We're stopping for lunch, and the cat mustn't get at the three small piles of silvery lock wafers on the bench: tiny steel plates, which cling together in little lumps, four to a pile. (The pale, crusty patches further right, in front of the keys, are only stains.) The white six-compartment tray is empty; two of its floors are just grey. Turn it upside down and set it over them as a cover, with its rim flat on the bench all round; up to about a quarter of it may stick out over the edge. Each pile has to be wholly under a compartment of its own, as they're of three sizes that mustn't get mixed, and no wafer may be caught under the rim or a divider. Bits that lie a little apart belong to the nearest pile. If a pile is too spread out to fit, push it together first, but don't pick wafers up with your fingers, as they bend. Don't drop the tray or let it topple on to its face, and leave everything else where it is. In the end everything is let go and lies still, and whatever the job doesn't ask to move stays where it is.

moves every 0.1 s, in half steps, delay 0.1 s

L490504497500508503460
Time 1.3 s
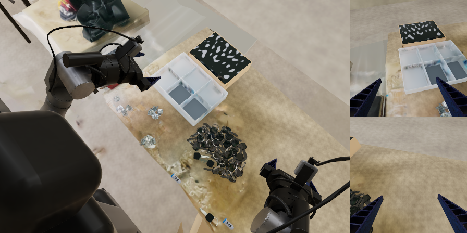C570 R590715287543561566584499446104e516690199 L485710373570556544553501415104e396708312

L479508494499518507460
L464514497498526512460e431476558
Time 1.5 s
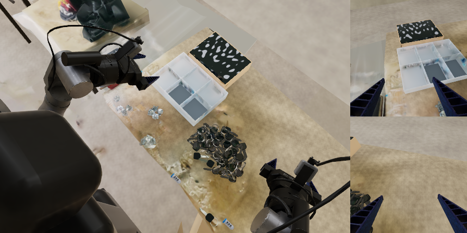C570 R590715287543561566584499446104e516690199 L484710372571556542551501414091e395708313

L458516495497532513460e425468563
L451520497499532514460
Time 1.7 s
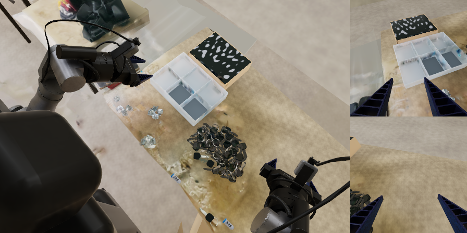C570 R590715287543561566584499446104e516690199 L481711371574560532539502408052e387706319

L454520497497532513464
L454520497497532513480
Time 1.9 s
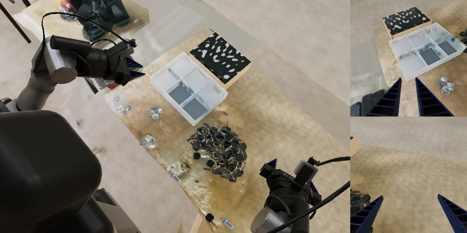C570 R590715287543561566584499446104e516690199 L476713370574563522526503404021e381702324

L454520497499532514493
L454520494498532516500
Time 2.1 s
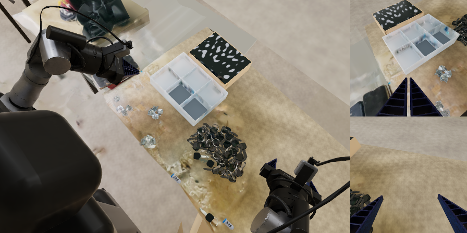C570 R590715287543561566584499446104e516690199 L472715369573567513514503401007e377699328

L454520494496532515500
L455518495497532513500
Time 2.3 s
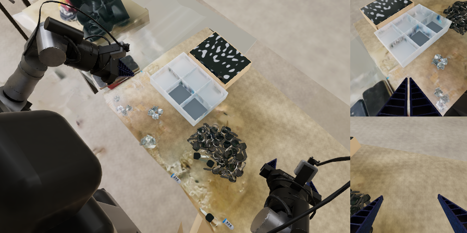C570 R590715287543561566584499446104e516690199 L467717368571571503501503400006e375696331

L455518495497532513500
L454520494497534513500
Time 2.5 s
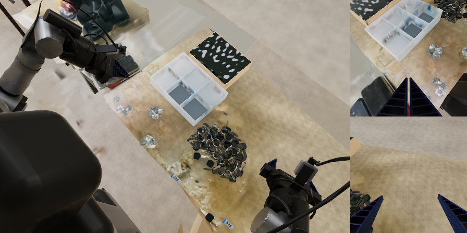C570 R590715287543561566584499446104e516690199 L463719367567574494489502401006e373694334

L451522491497534513500e471456533
L448526492497526510500e461458523
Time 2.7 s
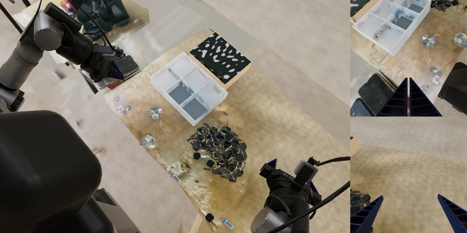C570 R590715287543561566584499446104e516690199 L458720365562577485476500403006e371690338

L448532492497520510500
L456528491497514508500
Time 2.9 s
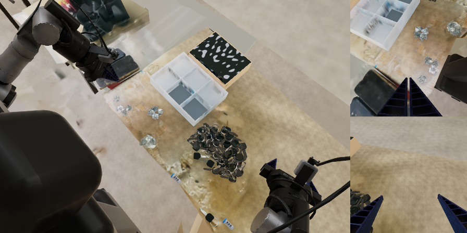C570 R590715287543561566584499446104e516690199 L454722365559578480469499405006e368687340

L466522491498512506500
L478512495499506504500e477476507
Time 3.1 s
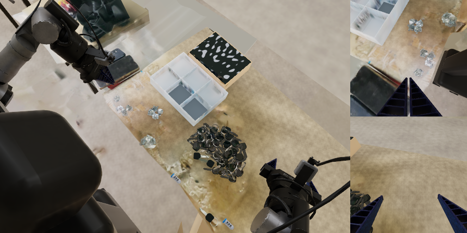C570 R590715287543561566584499446104e516690199 L449725364555580475462497407006e365685340

L482510496499504502500e474472507
L481514495499504502500
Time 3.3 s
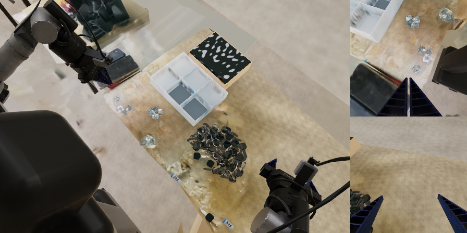C570 R590715287543561566584499446104e516690199 L447726363554580474460497408006e363683340

L481514495499504502500
L487510497
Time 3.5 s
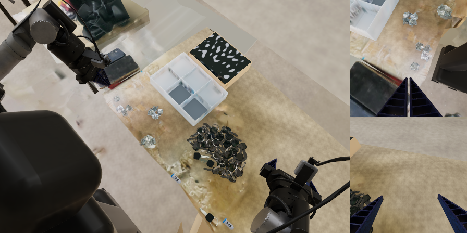C570 R590715287543561566584499446104e516690199 L445728363553580473459496409006e362682340

L488508498500502503500
L490506497e489486504
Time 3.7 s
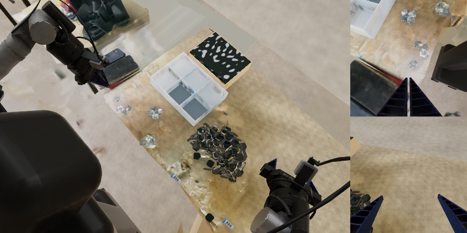C570 R590715287543561566584499446104e516690199 L444728363553580472458496409006e361682340

L487508497499504502500e486484504
L488508496
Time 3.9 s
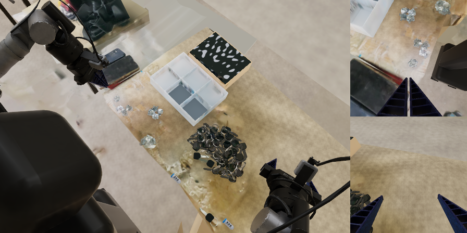C570 R590715287543561566584499446104e516690199 L443729363552581472458496410006e360680340

L491506498
L497502498
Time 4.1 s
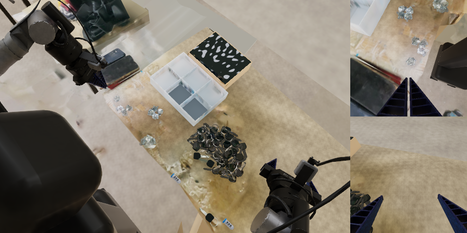C570 R590715287543561566584499446104e516690199 L442730362551581471457496410006e359680340

L500500500
hold
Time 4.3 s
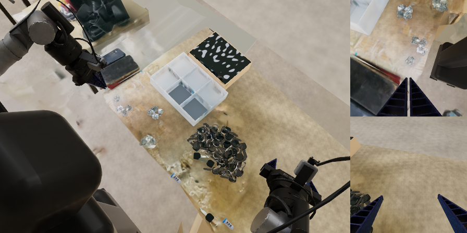C570 R590715287543561566584499446104e516690199 L442730362551581471457495410006e359680339

hold
L509522495
L514546488
L519554482
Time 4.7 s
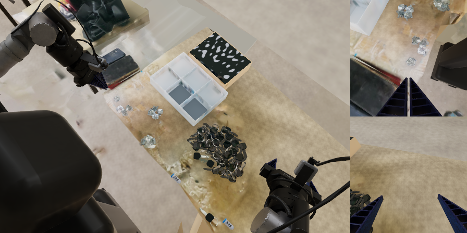C570 R590715287543561566584499446104e516690199 L443733362552581471457496410006e360681339

L521550483
L523530480
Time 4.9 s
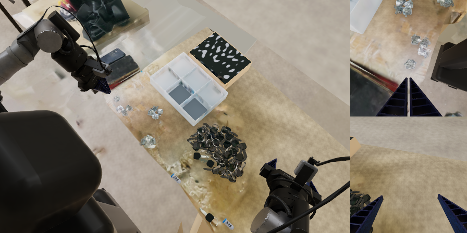C570 R590715287543561566584499446104e516690199 L445738360552581471457496410006e361683338

L526512477
L530500478e505498509
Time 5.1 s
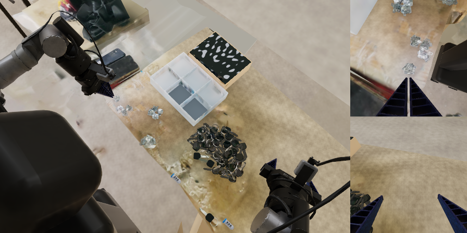C570 R590715287543561566584499446104e516690199 L447741358551581471457495410006e362685337

L529500477e507496511
L527500476
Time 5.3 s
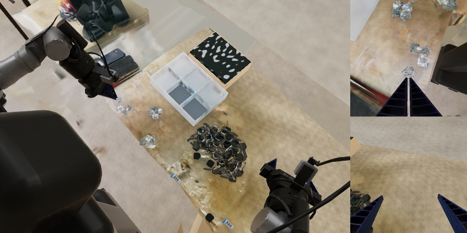C570 R590715287543561566584499446104e516690199 L450741356552581471457495410006e363685338

L529500477
L522500482
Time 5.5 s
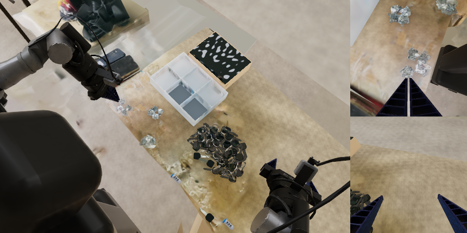C570 R590715287543561566584499446104e516690199 L453741353551581471457495410006e364685338

L514500488
L505476497
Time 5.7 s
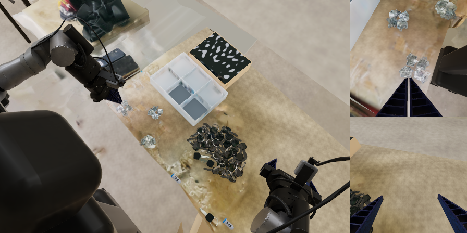C570 R590715287543561566584499446104e516690199 L455741352551581471457495410006e365686338

L499452502e491474521
L495442506e490468525
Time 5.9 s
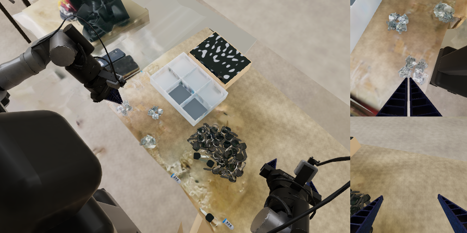C570 R590715287543561566584499446104e516690199 L455738351551581471457495410006e364685339

L495446506
L496468505
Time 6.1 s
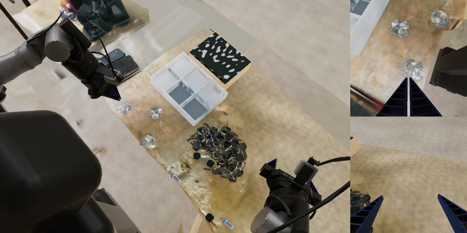C570 R590715287543561566584499446104e516690199 L454732352552581471457495410006e363682341

L500488503
hold
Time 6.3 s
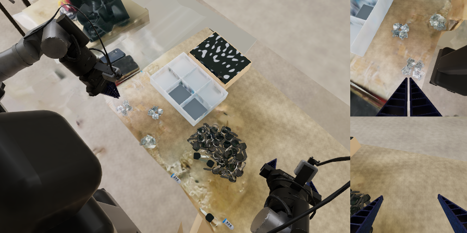C570 R590715287543561566584499446104e516690199 L454730352552581471457495410006e363681342

hold
L515498497503492500524
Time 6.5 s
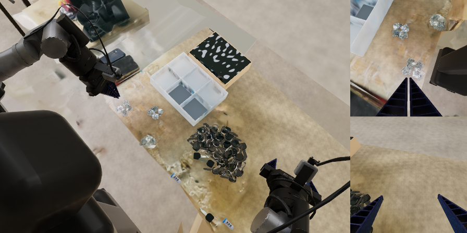C570 R590715287543561566584499446104e516690199 L454729352552581471457495410006e363681342

L529496495501482498524
L549492490502474494514
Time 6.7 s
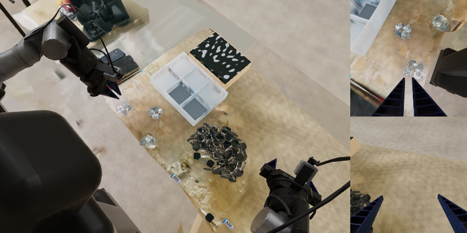C570 R590715287543561566584499446104e516690199 L456729353553581474461496408021e363681342

L559490490502468494500
L562488486502466494500
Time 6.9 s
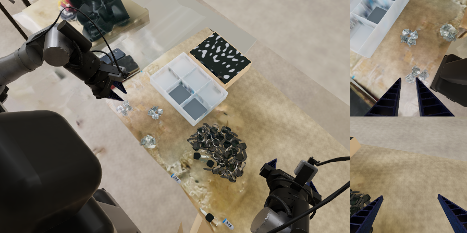C570 R590715287543561566584499446104e516690199 L461729352557580481472497404029e365684341

L564488487503466492500
L565488485503466492500
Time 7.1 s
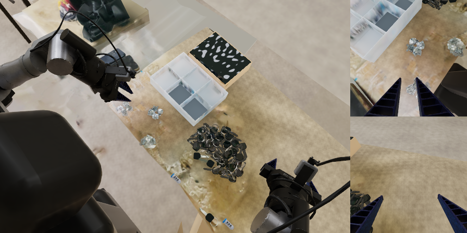C570 R590715287543561566584499446104e516690199 L467728352560579490486498401029e367687339

L565488485502466494500
L564488484502468494500
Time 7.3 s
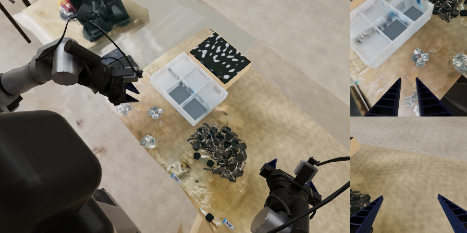C570 R590715287543561566584499446104e516690199 L474727351563578499500500400029e372691338

L562488486502468494500
L561488485502466494500
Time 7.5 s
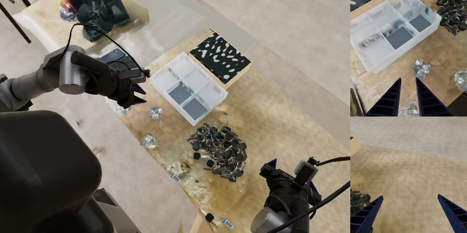C570 R590715287543561566584499446104e516690199 L480726350564577508512500401029e378695336

L562488483502466494500
L562490483502466494500
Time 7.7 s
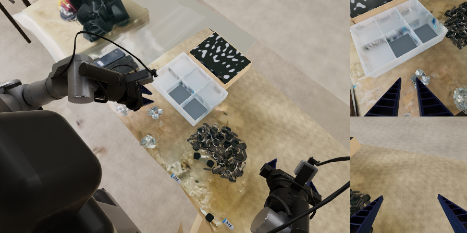C570 R590715287543561566584499446104e516690199 L484725350563576515523501403029e384698335

L562490486502466494500
L562492486501466496500
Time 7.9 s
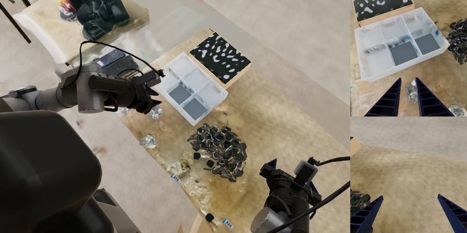C570 R590715287543561566584499446104e516690199 L492723349562574527539501408029e395702331

L562492486501466496500
L559500490501470496500
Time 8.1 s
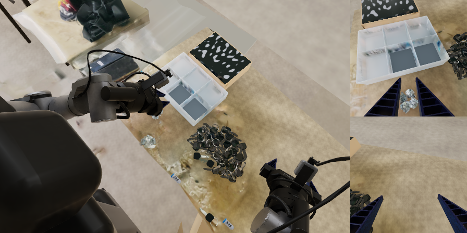C570 R590715287543561566584499446104e516690199 L498722348559572535551500414029e404703327

L549508493502476497500e558492495
L537512499501480498500e545486508
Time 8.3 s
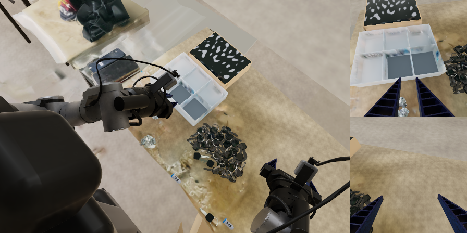C570 R590715287543561566584499446104e516690199 L504722347557571542560499420029e411703325

L524508502503490500500
L515512504
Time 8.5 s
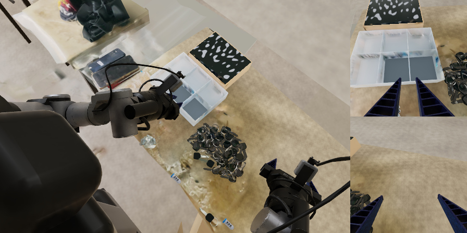C570 R590715287543561566584499446104e516690199 L507723347555570545564499423029e414702326

L511516506500498500500
L509516507e504490521
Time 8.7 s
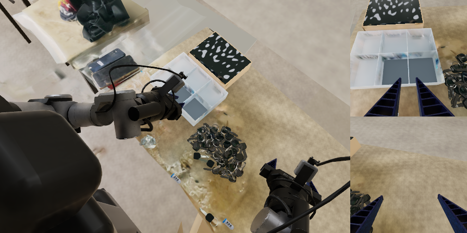C570 R590715287543561566584499446104e516690199 L509724348554570546565500424029e416702326

L509514505e504486527
L508510506502498501500
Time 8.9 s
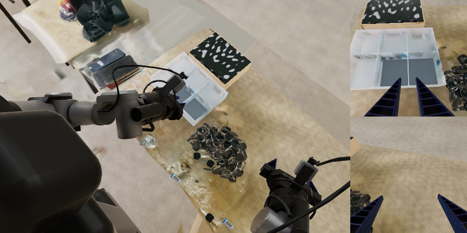C570 R590715287543561566584499446104e516690199 L509726348554570546566499425029e416701327

L506512502
L508510503
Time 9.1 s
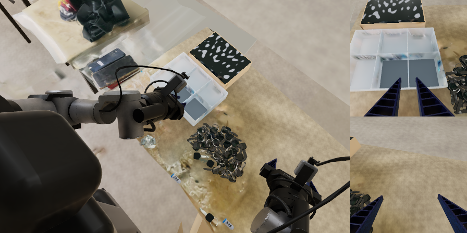C570 R590715287543561566584499446104e516690199 L510727349553570547566499425029e416701329

L506510505e500492516
L505506504e499490520
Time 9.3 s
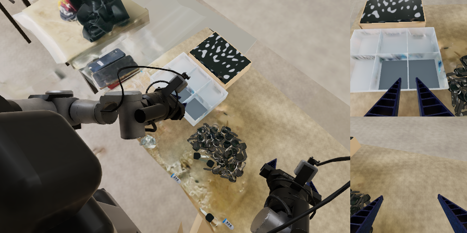C570 R590715287543561566584499446104e516690199 L511728349553571547566499425029e416700329

L502504501
hold
